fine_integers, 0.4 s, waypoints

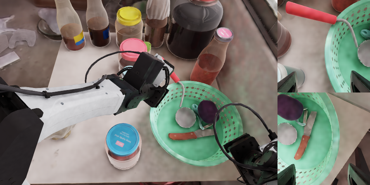R 139 -307 199, 45 -13 -88, -81 -48 -35, 64. L 362 -92 201, 58 -41 -71, -65 -75 -10, 63. Camera -1 -13 718, 55 -4 -83, -2 -100 4
13884,-30702,19863,-24963,15280,-7057,6385,36249,-9219,20078,25504,-10180,11089,6310

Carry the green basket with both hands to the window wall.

done
